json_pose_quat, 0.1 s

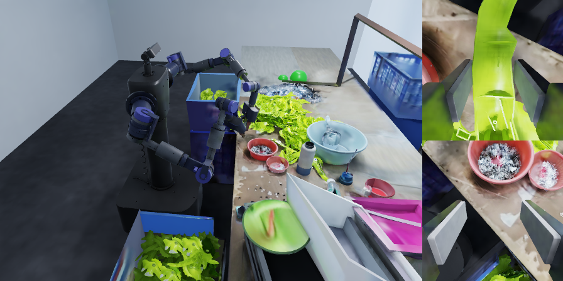R 515 -179 245, 36 40 -84, 75 -66 0, 50. L 557 113 109, -16 -7 -99, -40 92 0, 36. Camera 494 -1560 1135, -9 82 -56, 99 11 0
{"right": {"position": [0.515, -0.179, 0.245], "rotation": [0.115, -0.875, -0.394, -0.257], "gripper": 0.050}, "left": {"position": [0.557, 0.113, 0.109], "rotation": [0.084, 0.204, -0.975, 0.019], "gripper": 0.036}}

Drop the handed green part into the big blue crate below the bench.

{"right": {"position": [0.514, -0.180, 0.242], "rotation": [0.113, -0.876, -0.395, -0.253]}, "left": {"position": [0.558, 0.099, 0.127], "rotation": [0.083, 0.272, -0.958, 0.024], "gripper": 0.000}}
